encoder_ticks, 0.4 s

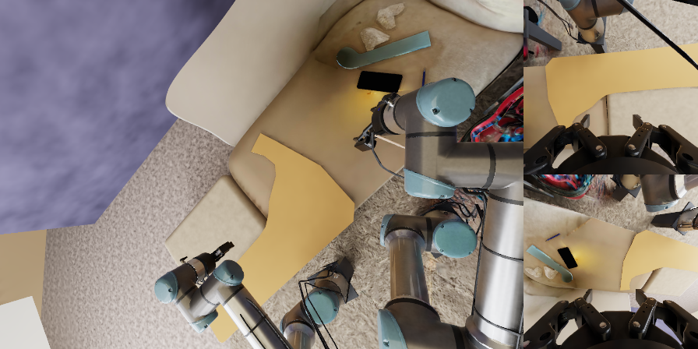R joints 53 -116 99 -79 -63 -60, 402 -233 448, 35 30 -89, -44 89 13, 88. L joints 103 -108 107 -94 -96 6, 352 434 331, 12 -9 -99, -11 99 -10, 88. Camera 231 -167 1207, 29 32 -90, -50 -75 -42
2655,724,3172,1148,1329,1370,88,3216,815,3266,973,950,2111,88

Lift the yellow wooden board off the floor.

2754,848,3009,1349,1409,1129,88,3567,1038,3207,1089,779,2369,88
